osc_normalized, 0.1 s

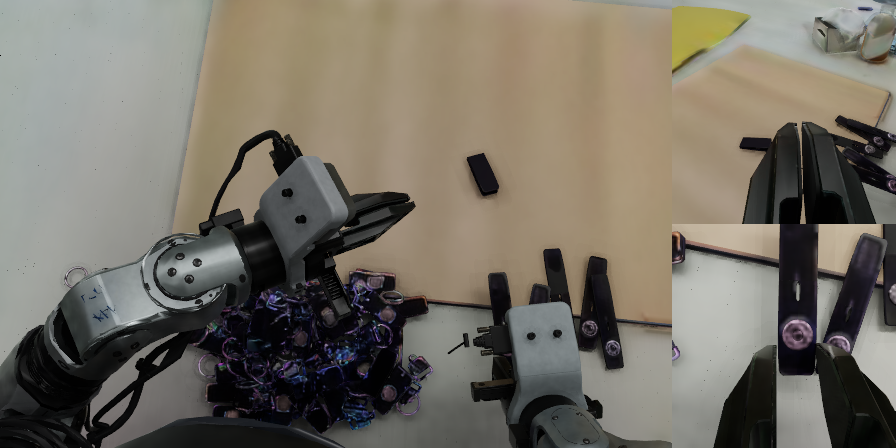R 226 -162 43, 55 12 -83, 23 -97 1, 17. L 305 -35 194, 53 -82 -21, -84 -54 1, 2. Camera 108 -15 695, 33 5 -94, 15 -99 0

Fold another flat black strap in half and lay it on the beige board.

[0.077, 0.026, 0.073, 0.003, -0.010, 0.091, 1.00, 0.000, 0.000, 0.000, 0.000, 0.000, 0.000, 0.97]
